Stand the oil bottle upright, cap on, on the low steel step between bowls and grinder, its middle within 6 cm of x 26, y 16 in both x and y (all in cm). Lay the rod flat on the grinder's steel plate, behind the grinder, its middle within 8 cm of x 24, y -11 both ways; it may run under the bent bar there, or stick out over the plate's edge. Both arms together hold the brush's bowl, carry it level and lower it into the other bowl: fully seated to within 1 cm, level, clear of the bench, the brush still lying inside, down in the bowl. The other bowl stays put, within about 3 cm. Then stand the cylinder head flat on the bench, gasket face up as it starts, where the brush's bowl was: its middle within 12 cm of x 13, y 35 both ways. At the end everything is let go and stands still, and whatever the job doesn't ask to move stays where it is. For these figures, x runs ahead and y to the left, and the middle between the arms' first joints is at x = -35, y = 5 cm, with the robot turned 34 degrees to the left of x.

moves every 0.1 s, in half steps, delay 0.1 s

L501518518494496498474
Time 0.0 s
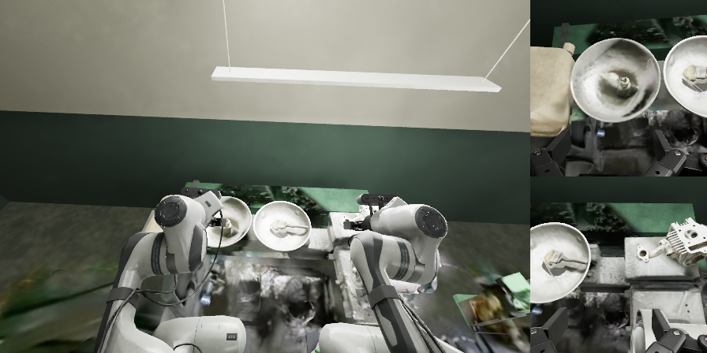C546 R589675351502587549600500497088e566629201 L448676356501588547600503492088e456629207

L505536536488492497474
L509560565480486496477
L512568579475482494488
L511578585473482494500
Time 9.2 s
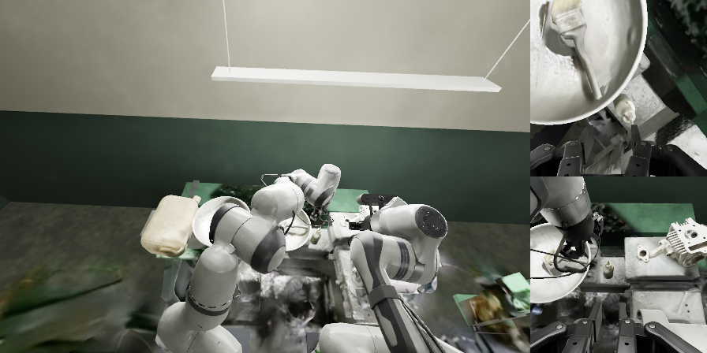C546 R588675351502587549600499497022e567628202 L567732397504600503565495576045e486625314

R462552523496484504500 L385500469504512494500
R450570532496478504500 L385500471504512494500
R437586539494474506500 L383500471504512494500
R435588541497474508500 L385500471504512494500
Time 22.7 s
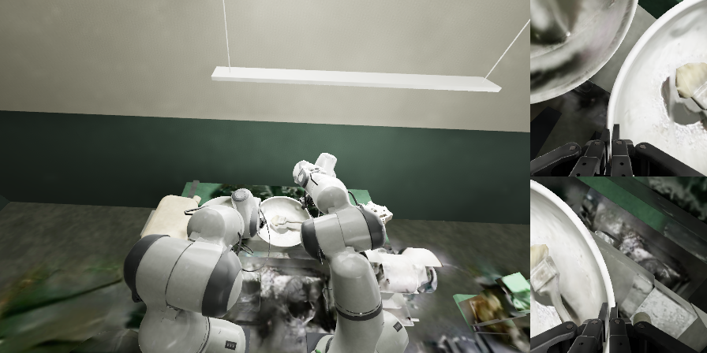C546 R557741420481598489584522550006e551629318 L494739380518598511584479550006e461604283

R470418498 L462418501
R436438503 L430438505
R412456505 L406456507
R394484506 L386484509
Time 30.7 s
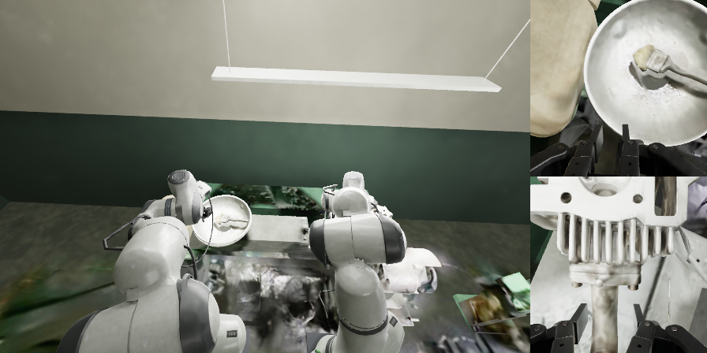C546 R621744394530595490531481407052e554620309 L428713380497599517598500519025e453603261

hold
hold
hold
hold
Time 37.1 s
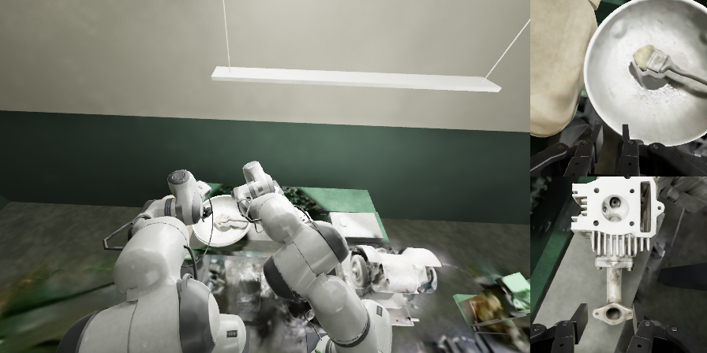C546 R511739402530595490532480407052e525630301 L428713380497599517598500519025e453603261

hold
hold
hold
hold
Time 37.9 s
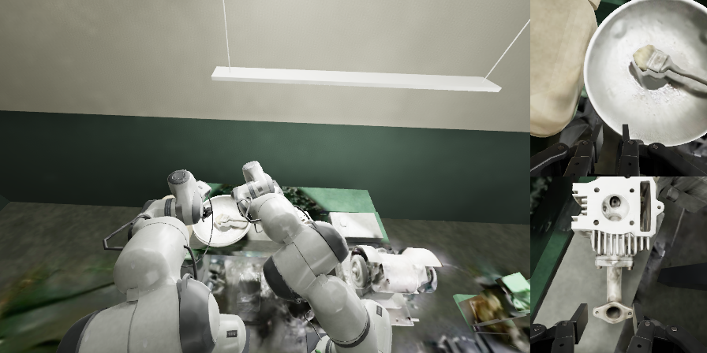C546 R511739402530595490532480407052e525630301 L428713380497599517598500519025e453603261

hold
hold
hold
hold
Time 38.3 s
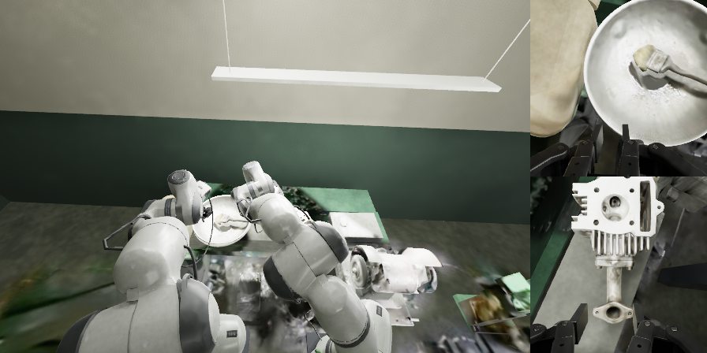C546 R511739402530595490532480407052e525630301 L428713380497599517598500519025e453603261

done
